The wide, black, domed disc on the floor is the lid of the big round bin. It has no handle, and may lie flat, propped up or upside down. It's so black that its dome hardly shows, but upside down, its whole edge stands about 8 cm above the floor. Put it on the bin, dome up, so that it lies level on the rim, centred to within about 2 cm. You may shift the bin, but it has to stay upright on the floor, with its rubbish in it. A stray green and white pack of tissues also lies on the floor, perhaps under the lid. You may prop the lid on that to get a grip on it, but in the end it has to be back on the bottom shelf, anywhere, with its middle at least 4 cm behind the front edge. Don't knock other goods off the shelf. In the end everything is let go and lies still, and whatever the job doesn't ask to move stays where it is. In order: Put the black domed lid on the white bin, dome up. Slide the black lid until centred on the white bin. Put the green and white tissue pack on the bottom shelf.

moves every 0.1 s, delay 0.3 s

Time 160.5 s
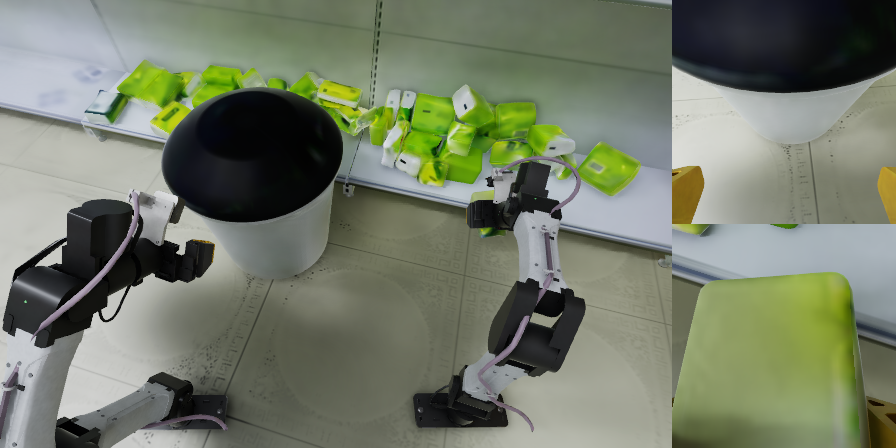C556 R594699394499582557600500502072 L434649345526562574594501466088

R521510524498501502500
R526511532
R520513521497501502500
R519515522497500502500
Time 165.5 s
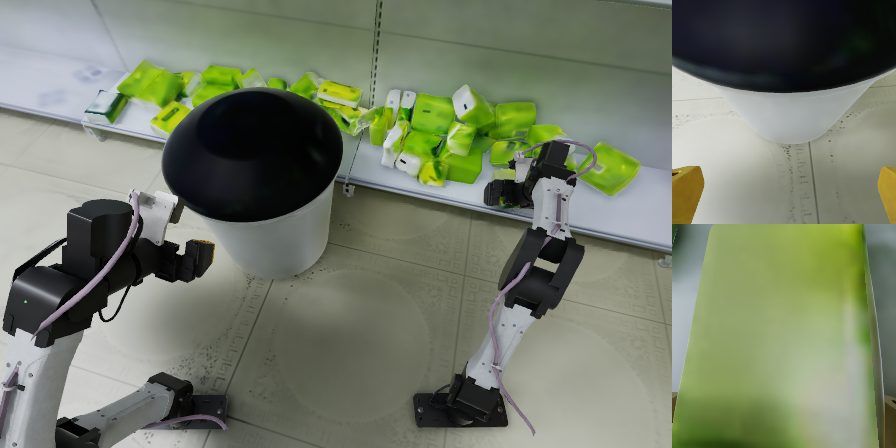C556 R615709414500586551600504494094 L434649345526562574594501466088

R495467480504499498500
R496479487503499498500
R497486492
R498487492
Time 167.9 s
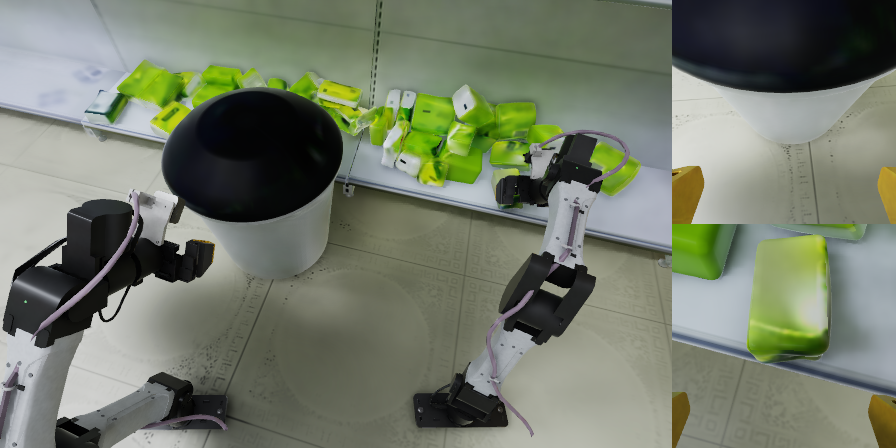C556 R613690401502583556600501495094 L434649345526562574594501466088

done
